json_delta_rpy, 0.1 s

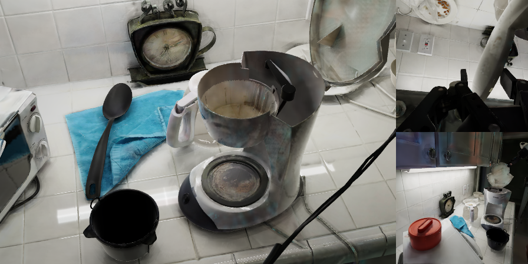R 404 -480 487, 69 12 -71, -24 97 -6, 46. Camera -215 14 920, 67 -17 -72, -25 -97 0

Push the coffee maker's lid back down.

{"arm": {"position": {"x": 0.9, "y": 8.2, "z": 1.0}, "rotation": {"roll": -1.6, "pitch": 0.1, "yaw": 0.0}, "grip": 0.52}}
